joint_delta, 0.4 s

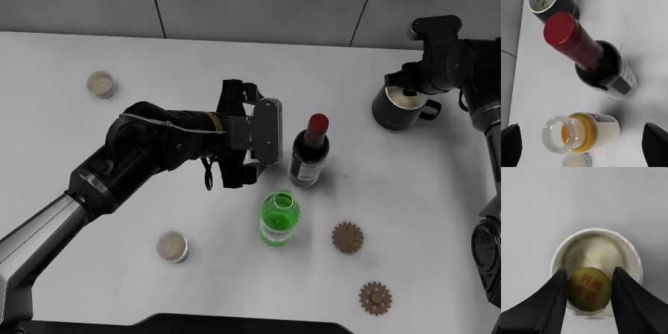R joints 5 130 -115 2 57 -8, 546 -260 135, 40 10 -91, 17 -98 -3, 30. L joints -35 101 -86 -16 42 68, 377 5 237, 39 -50 -77, -91 -6 -42, 86. Camera 96 -1 865, 34 2 -94, 7 -100 0

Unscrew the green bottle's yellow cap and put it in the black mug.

R497500496489494499470 L578655249193714535501
